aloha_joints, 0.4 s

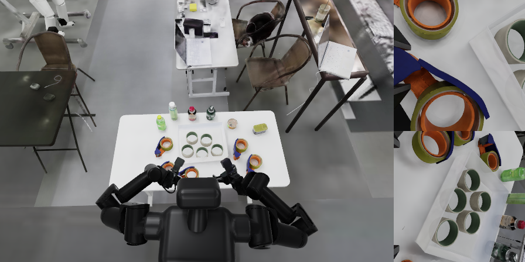R joints 2 -50 21 -140 -66 57 -29, 351 -121 198, 58 40 -71, 57 -82 0, 107. L joints -20 45 -46 -115 94 62 56, 331 143 82, 30 -13 -95, -43 -90 -1, 44. Camera -100 -17 1474, 49 3 -87, 3 -100 -2
[-0.356, 0.782, -0.798, -2.004, 1.640, 1.077, 0.975, 0.41, 0.040, -0.880, 0.362, -2.449, -1.154, 0.995, -0.501, 1.00]

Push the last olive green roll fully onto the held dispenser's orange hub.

[-0.344, 0.771, -0.816, -1.976, 1.580, 1.059, 0.925, 0.00, 0.040, -0.880, 0.362, -2.449, -1.154, 0.995, -0.501, 1.00]
